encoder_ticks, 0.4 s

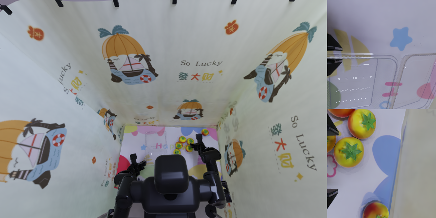R joints 20 -19 -2 -127 -29 74 -9, 351 -263 109, 50 8 -86, 12 -99 -2, 81. L joints 47 17 10 -124 42 53 -1, 200 218 52, 43 -36 -82, 2 -91 41, 12. Camera 55 16 1454, 44 1 -90, -3 -100 -2
2280,1828,2023,608,1719,2887,1946,81,2580,2244,2158,636,2529,2657,2032,12

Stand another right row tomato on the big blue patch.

2409,1839,2091,528,1731,2783,1857,80,2580,2244,2158,636,2529,2657,2032,3
